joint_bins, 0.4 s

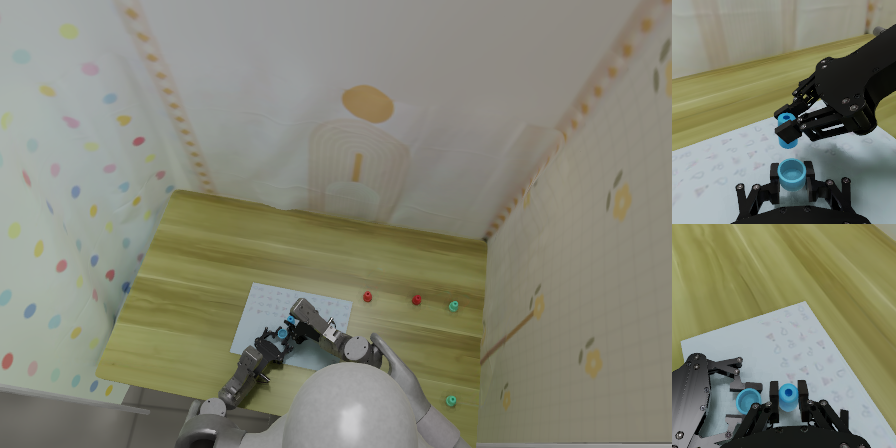R joints 2 11 -47 -105 0 40 18, 326 155 75, 38 73 -56, 89 -46 0, 17. L joints 44 15 -3 -102 -8 -20 -28, 291 178 41, 84 -48 -24, -50 -87 0, 23. Camera 46 33 1300, 42 3 -91, 10 -99 2

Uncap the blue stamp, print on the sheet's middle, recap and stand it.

126 126 126 150 127 107 126 0 140 131 122 128 122 117 124 0
